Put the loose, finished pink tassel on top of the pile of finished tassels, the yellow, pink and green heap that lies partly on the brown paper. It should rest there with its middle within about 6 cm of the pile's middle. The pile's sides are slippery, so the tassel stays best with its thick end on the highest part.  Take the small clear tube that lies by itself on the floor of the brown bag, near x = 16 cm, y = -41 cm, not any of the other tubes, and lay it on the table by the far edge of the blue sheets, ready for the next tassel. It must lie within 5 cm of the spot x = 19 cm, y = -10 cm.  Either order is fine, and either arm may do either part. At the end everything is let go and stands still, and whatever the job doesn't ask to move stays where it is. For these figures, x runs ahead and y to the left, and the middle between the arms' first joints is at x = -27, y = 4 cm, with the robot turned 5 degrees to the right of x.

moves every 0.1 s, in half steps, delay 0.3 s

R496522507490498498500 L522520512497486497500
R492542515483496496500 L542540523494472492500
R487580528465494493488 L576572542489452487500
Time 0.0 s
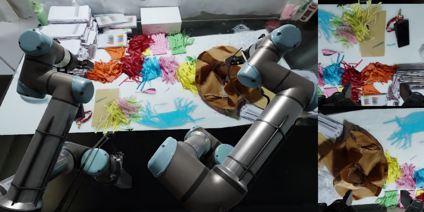C559 R596651394499587550400502496087 L413655385498588547400500495088

R482608539453490490488 L604598555484434483500
R478634548441488487480 L624618566480420481500
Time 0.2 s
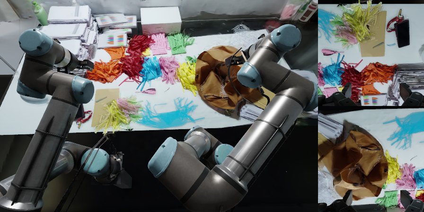C559 R595652395500587549400502496087 L414656386497588547400501493088

R474648555436486484480 L637630572479412478500
R471656557432486483477 L644636575477408478500
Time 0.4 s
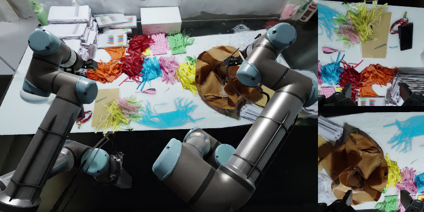C559 R595656396500590543400503495087 L418660388496589545401503485088

R471660559430486482483 L648638576477406476500
R471662559428486482479 L648638576477406476500
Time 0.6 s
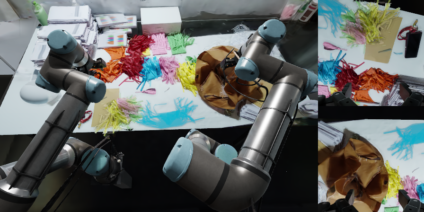C559 R594664398501595533400504492078 L425666392493591540405506469088

R471664559426484481483 L648636576477406476500
R474662555424484483478 L644634573477404476500
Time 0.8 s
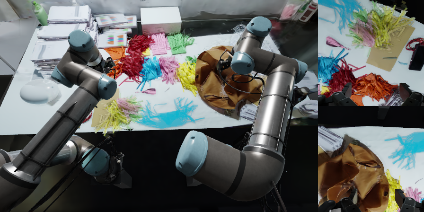C559 R592673402503598519401506488069 L433675396490594534413509451088

R476660554424484483483 L641632573477404476500
R482660553430486484481 L639632572479412478500
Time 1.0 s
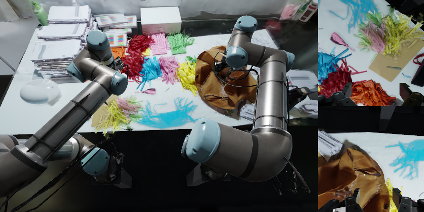C559 R590683405506600504401507484061 L442683401489596527425510434088

R485660552436486484485 L637632570480418481500
R493664552442488485483 L639638572484430483500
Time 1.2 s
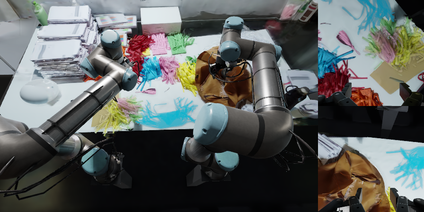C559 R589693409510599489402508480053 L451691405489597520440510421088

R498666549446488486488 L641644573485440484500
R505664547447490489484 L640650574487446486492
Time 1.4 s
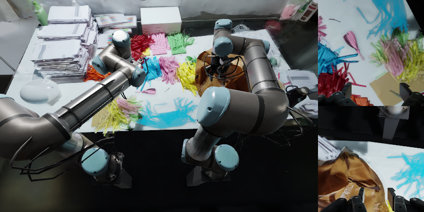C559 R588702412514596474403507476044 L459699410491599514457508410088

R508662543449490489487 L640654574487448486492
R509642537455490491487 L624640566489454487490
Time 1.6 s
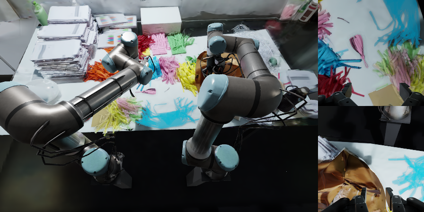C559 R587712415517591463404507472037 L467707414493599509472506404088

R509622531461492492491 L610624556490460489490
R507586522473494493493 L577588540494472492495
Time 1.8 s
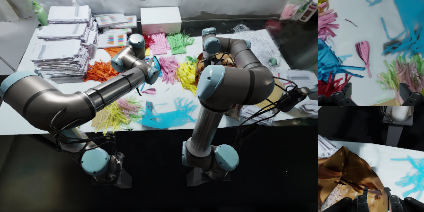C559 R587722418521586453405506469031 L475716418495600505483504401088

R504554516483496496500 L549556525497482495500
R502530509490498498500 L528530513499490498500
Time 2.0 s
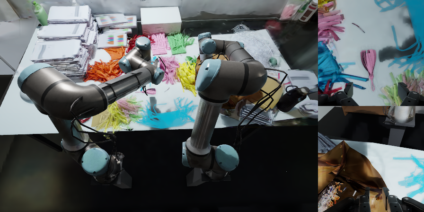C559 R588731420523580445406505467025 L483725423497600502494502400081

R501516504 L515514508
R501508502 L509506504
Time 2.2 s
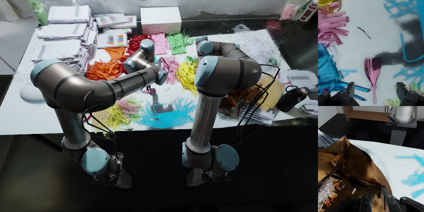C559 R588737422525576440406504465020 L488731425499600500500500400078

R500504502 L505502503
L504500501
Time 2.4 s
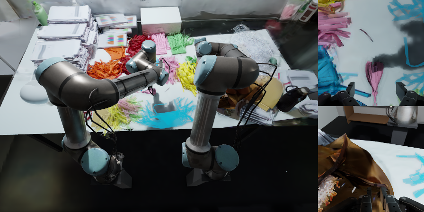C559 R588739422526575439406504465020 L490733426500600500503500400078

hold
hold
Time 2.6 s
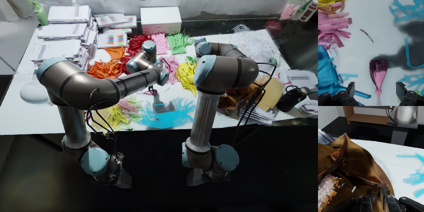C559 R588740423526574438407504465020 L491733427500600500504500400078

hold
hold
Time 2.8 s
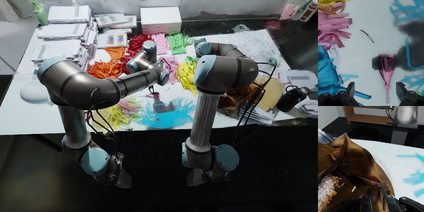C559 R588740423526574438407504465020 L491734427500600500504500400078

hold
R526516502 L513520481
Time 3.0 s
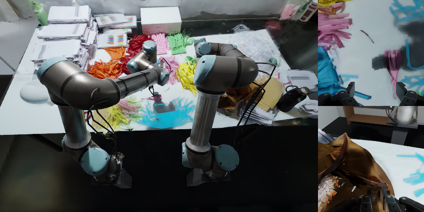C559 R588740423526574438407504465020 L491734427500600500504500400078

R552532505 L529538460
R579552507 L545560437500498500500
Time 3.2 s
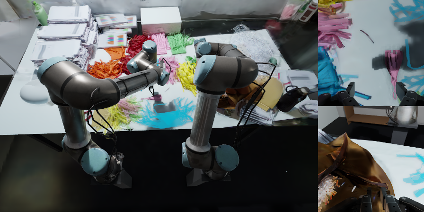C559 R588740423526574438407504465020 L491734427500600500504500400078

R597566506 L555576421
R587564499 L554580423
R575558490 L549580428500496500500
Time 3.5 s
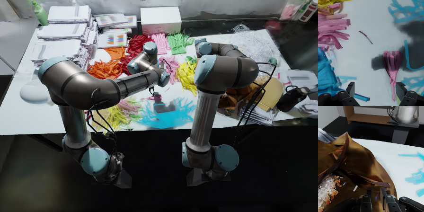C559 R591741423526574438407504465020 L493735425500600500504500400078

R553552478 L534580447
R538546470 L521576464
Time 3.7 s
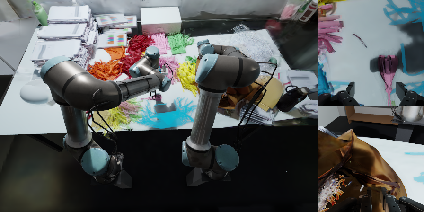C559 R596745424526574438407504465020 L496740420500600500504500400078

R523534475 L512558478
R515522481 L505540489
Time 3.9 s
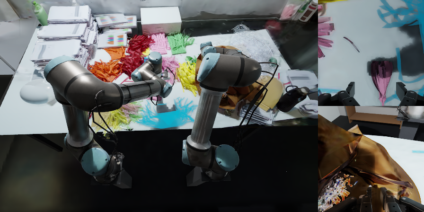C559 R601748424526574438407504465020 L499744416500600500505500400078

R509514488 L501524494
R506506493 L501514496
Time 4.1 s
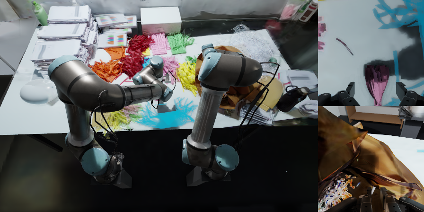C559 R603751422526574438407504465020 L501749414500600500505500400078

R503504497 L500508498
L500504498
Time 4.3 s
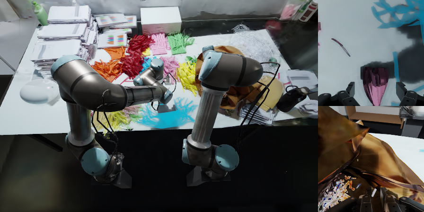C559 R604753421526574438407504465020 L501751413500600500506500400078

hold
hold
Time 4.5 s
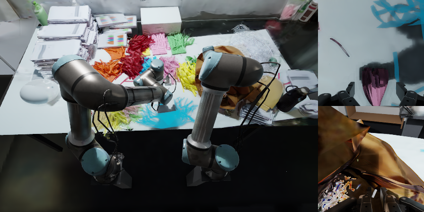C559 R605753421526574438407504465020 L501752413500600500506500400078

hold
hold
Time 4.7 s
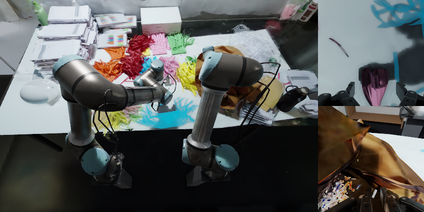C559 R605753420526574438407504465020 L501753412500600500506500400078

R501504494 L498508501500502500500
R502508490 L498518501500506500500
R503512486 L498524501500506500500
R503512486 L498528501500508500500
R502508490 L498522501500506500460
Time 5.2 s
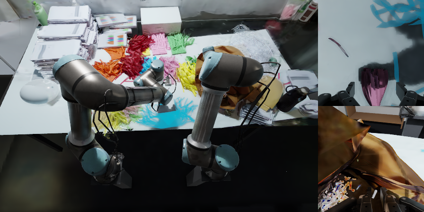C559 R605754420526574438407504465020 L501753412500600500506500400078

R502504492 L498516501500504500460
R501502496502502500480 L498510501500502500460
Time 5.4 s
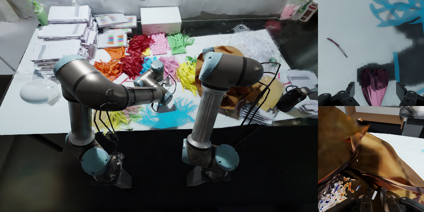C559 R605755419526574438407503465020 L501755412500600500504500400078

R502500499502502500480 L498506500
R500500498500502500480 L498504500500500500460
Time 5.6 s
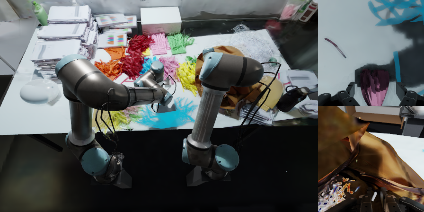C559 R605755418526574438407503465020 L501756412500600500503500400078

L500502500500500500460
R500500500500500500488 L500500500500500500461
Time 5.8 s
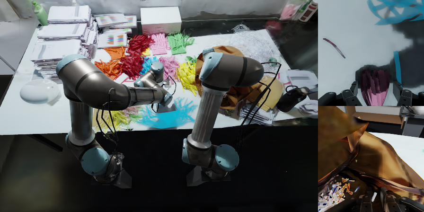C559 R605755418526574438407504465020 L501757412500600500502500400068

L500498500500500500463
L500498500500500500468
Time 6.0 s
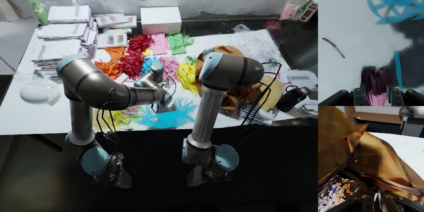C559 R605755418526574438406504465008 L501757412500600500502500400039

L500498500500500500468
R494484517 L488468497500492500468
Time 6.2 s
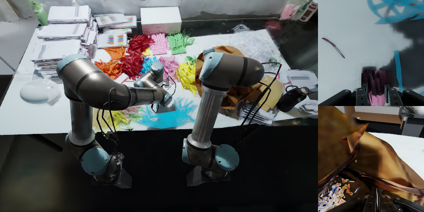C559 R605755418526574438406504465004 L501757412500600500502500400032

R485470533 L477440494500484500490
R464446545 L452400486500472500490
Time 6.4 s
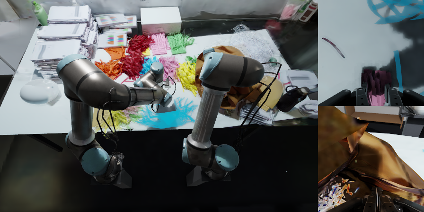C559 R605755418526574438406504465004 L501757412500600500502500400032

R443430547 L431372479500462500490
R402410543 L406378470500448500490
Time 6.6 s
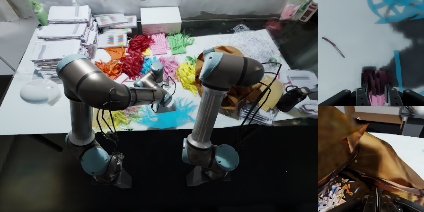C559 R605755418526574438406503465004 L501757412500600500503500400032

R369394537 L389394466500434500490
R331406515502502500496 L366422458500422500490
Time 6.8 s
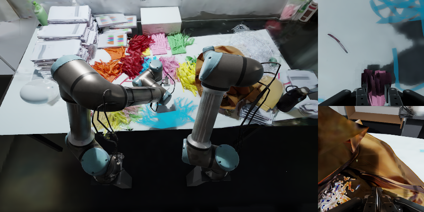C559 R604752421526574438406503465004 L498751412500600500508500400032

R305420494505502503496 L349446454500414500490
R287448469507504504496 L336464448500408500490
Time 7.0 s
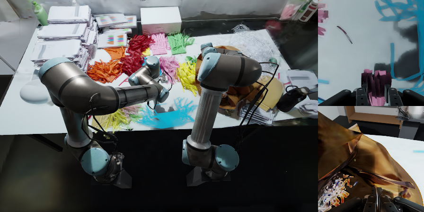C559 R599748424526574438406503465004 L493744410500600500517500402032

R279470451507504506496 L328474446500406500490
R274488439507504506496 L324480443500404500490
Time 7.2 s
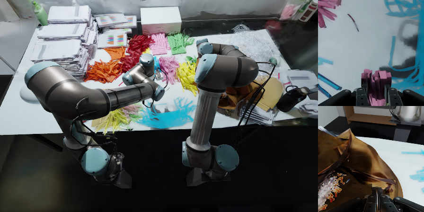C559 R590742425526574438406503465004 L486738408500600500533500405032

R274500431506504508496 L323482443500404500490
R284516431506504508496 L326486444500402500490
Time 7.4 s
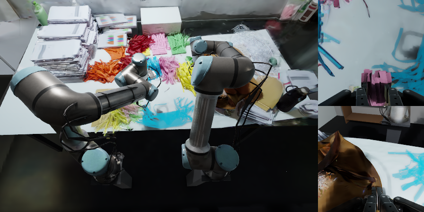C559 R577738424524575439406503466004 L476736405500600499550500413032

R297532437507504506496 L328488444500402500490
R327560450505502505496 L351506452500418500490
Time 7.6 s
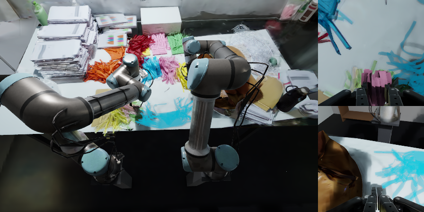C559 R563737421523576440406502467004 L465734402500600499566500425032

R355584461 L371522457500436500490
R389596474 L405544468500458500490
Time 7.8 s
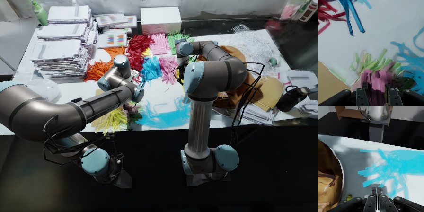C559 R550738417521577440405501468004 L454733399500600499580500440032

R416598481 L434560477502476500490
R445584488 L458560485502488500490
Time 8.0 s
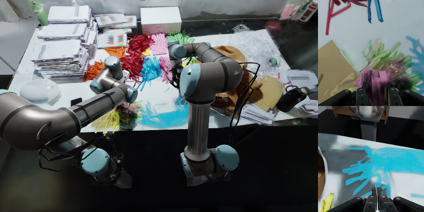C559 R539741414520579441405500468004 L445733395500600499590500456032

R467570492 L477558492500494500490
R483548496 L486542497
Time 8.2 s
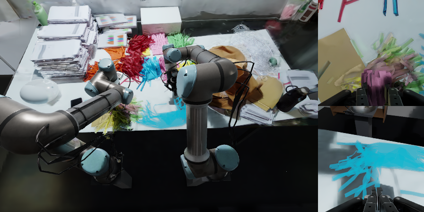C559 R532746412519579442405500468004 L438736393500600499594500465032

R492530498 L494528499
R496516499 L498516500
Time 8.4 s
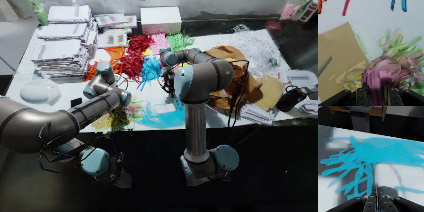C559 R528752411519579442405500468004 L435739392500600500595500468032

R498510500 L500508500
R499506498 L500504500
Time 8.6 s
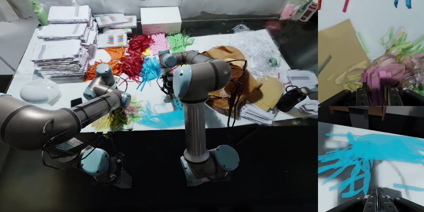C559 R527755411519579442405500468004 L435742392500600499595500469032

hold
hold
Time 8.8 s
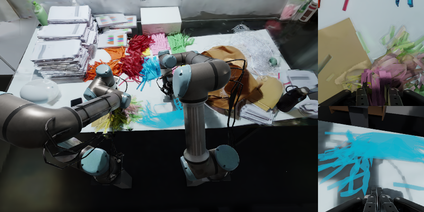C559 R526756411519579442405500468004 L434743392500600499595500469032

hold
hold
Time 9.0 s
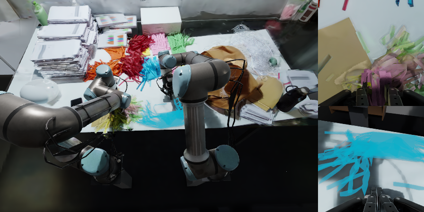C559 R526756411519579442405500468004 L434744392500600499595500469032

hold
hold
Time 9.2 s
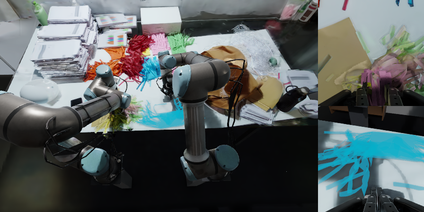C559 R526757411519579442405500468004 L434744392500600499595500469032

R500498502500500500514 L500500500500500500534
R500498502500500500512 L500500500500500500534
R500496502500500500512 L500498500500500500535
R500496502500500500512 L500498500500500500535
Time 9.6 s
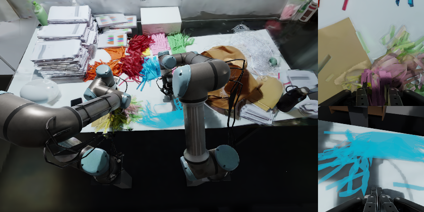C559 R526757411519579442405500468004 L434744392500600499595500469032

R499484506500500500508 L500482500500500500532
R498472510 L500468500500500500517
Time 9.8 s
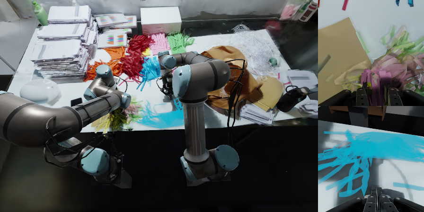C559 R526757410519579441405500468006 L434744392500600499595500469033

R496440517500500500540 L500430500502500500524
R492412525500500500540 L500396500502500500521
